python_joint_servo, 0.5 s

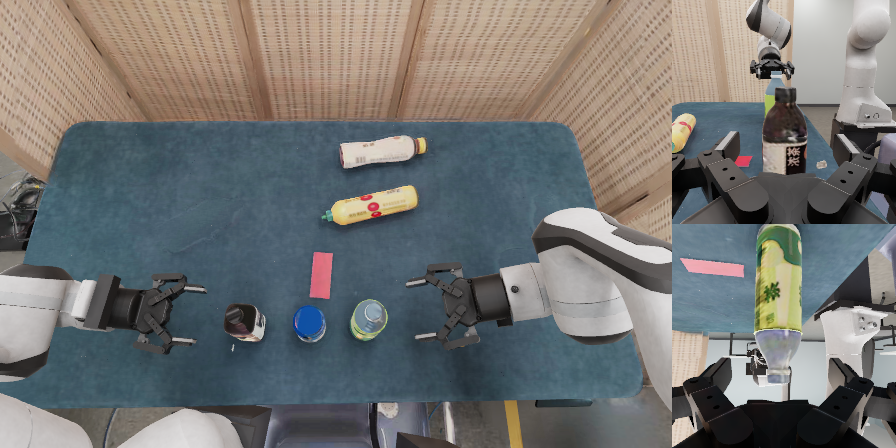R joints -8 -1 0 -153 58 100 -19, 310 -98 192, -24 88 -41, -96 -27 0, 85. L joints 45 26 9 -143 -42 79 130, 242 295 152, 7 -100 0, -100 -7 0, 85. Camera 170 36 888, 37 4 -93, 16 -99 2
right.servo_j([-0.141, -0.023, -0.005, -2.671, 1.010, 1.754, -0.332])
right.gripper.move(0.085)
left.servo_j([0.792, 0.446, 0.149, -2.499, -0.734, 1.378, 2.266])
left.gripper.move(0.085)

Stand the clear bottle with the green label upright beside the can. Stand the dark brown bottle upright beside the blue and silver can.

finish()
